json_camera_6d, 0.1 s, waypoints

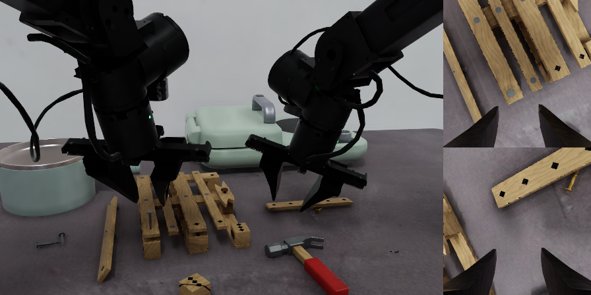R 101 78 639, -20 78 59, 93 35 -15, 40. L -91 61 535, 10 77 64, 98 5 -21, 35. Camera 315, 0 -95 -30
{"right": {"position": [0.101, 0.078, 0.639], "rotation": [0.322, -0.520, 0.791, 0.926, 0.349, -0.148], "gripper": 0.040}, "left": {"position": [-0.091, 0.061, 0.535], "rotation": [0.190, -0.641, 0.744, 0.977, 0.049, -0.208], "gripper": 0.035}}

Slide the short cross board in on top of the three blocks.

{"right": {"position": [0.109, 0.069, 0.648], "rotation": [0.135, -0.595, 0.792, 0.942, 0.325, 0.083], "gripper": 0.041}, "left": {"position": [-0.072, 0.051, 0.572], "rotation": [0.014, -0.631, 0.775, 1.000, -0.004, -0.021], "gripper": 0.036}}
